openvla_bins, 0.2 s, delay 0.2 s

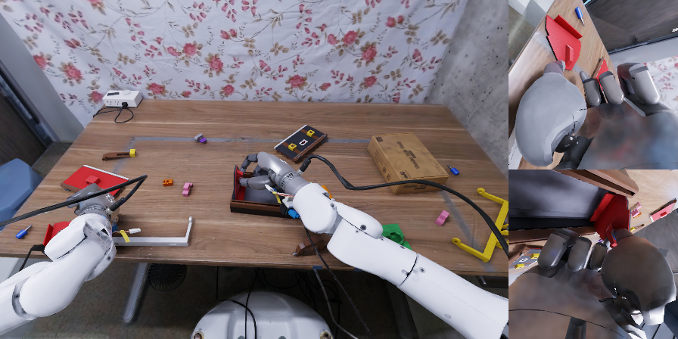R -39 20 703, -73 33 59, -23 71 -67, 7, tips -34 -153 230, -36 -169 231, -13 -139 139, 5 -144 129, 24 -149 124. L -439 142 665, -82 42 40, -12 -80 59, 36, tips -57 145 225, -58 191 226, -25 148 130, -6 153 123, 13 163 111. Camera 617, -1 -69 -73

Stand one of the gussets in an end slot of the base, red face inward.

127 125 126 130 127 129 0 128 128 128 128 128 128 128 128 128 128 128 128 128 128 128 128 128 128 128 128 128 95 128 128 128 128 128 128 128 128 128 128 128 128 128 128 128
